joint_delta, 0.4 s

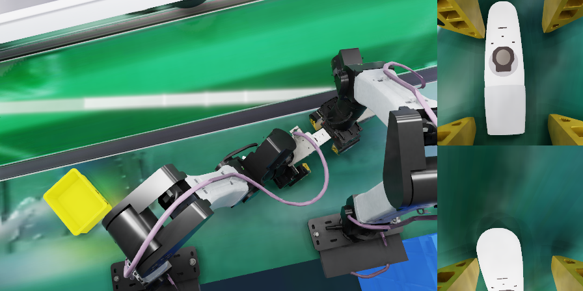R joints -7 93 47 -52 -9 61, 216 -232 20, -11 17 -98, -93 -36 5, 57. L joints -61 106 43 16 6 6, 188 -145 13, 24 -64 -73, -94 -35 1, 57. Camera -4 7 877, 29 2 -96, -21 -97 -9

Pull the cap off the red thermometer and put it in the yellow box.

R509507489540499503499 L500520521505493497499
